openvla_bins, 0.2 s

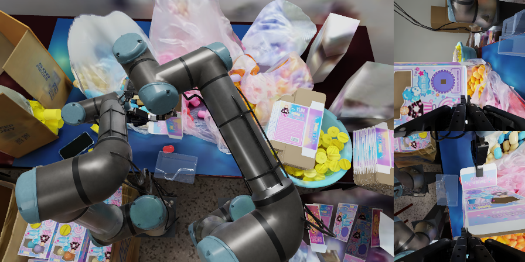R -76 -57 887, 25 41 88, 16 -91 38, 2. L -164 -47 1085, 98 7 16, -17 37 91, 2. Camera 1209, 0 -38 -93

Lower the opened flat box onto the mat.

128 127 129 128 125 118 3 128 128 128 128 128 128 1
